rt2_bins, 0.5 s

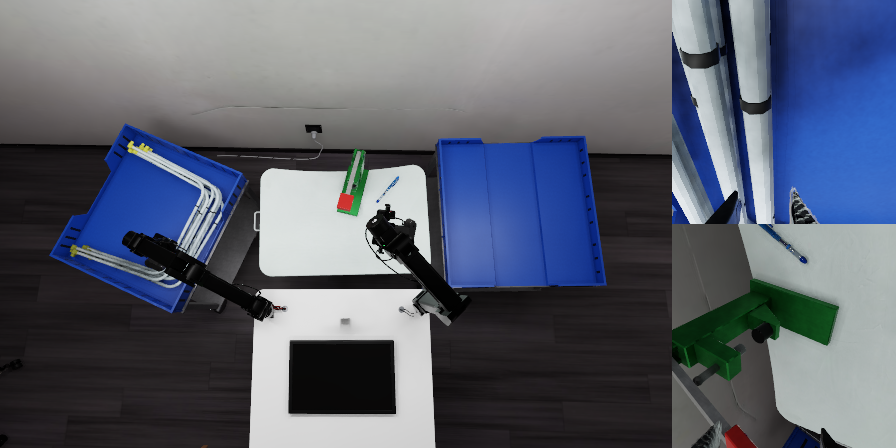R 288 -129 341, 55 8 -83, -83 16 -54, 49. L 282 698 68, 26 -13 -96, 44 90 0, 25. Camera 6 3 1712, 20 1 -98, -3 -100 -2

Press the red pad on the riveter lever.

0 128 128 128 128 128 128 109 128 100 198 128 128 128 181
